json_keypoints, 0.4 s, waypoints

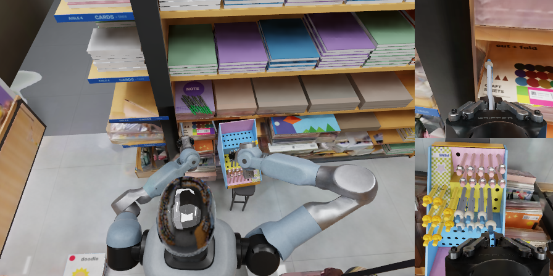R 490 -163 211, 56 13 -82, -23 97 -1, 9. L 671 113 78, 80 21 -56, 26 -97 0, 9. Camera -141 -49 1286, 55 2 -83, 4 -100 0
{"right": {"points": [422.9, -178.3, 310.0, 493.0, -177.1, 211.6, 486.3, -149.1, 211.4]}, "left": {"points": [574.3, 87.8, 144.6, 674.2, 99.5, 77.7, 666.8, 127.4, 77.7]}}

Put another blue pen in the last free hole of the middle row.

{"right": {"points": [423.5, -178.3, 307.2, 492.6, -173.0, 208.7, 488.0, -153.5, 208.6]}, "left": {"points": [569.4, 85.4, 147.4, 668.1, 101.2, 80.3, 663.0, 120.5, 80.3]}}
